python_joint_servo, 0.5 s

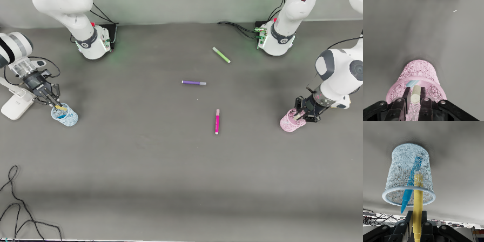R joints 1 -7 -30 -160 88 137 36, 414 -588 137, 60 52 -61, -63 77 3, 14. L joints 67 9 -60 -148 1 156 -114, 463 539 95, 7 -11 -99, 87 50 0, 16. Camera 832 34 1057, -34 -4 -94, -1 100 -4
right.servo_j([0.014, -0.128, -0.526, -2.799, 1.533, 2.398, 0.629])
right.gripper.move(0.014)
left.servo_j([1.165, 0.153, -1.050, -2.590, 0.022, 2.728, -1.985])
left.gripper.move(0.016)

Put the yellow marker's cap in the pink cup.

right.servo_j([0.021, 0.033, -0.527, -2.729, 1.612, 2.343, 0.526])
right.gripper.move(0.026)
left.servo_j([1.045, 0.246, -0.928, -2.577, 0.118, 2.795, -2.075])
left.gripper.move(0.031)
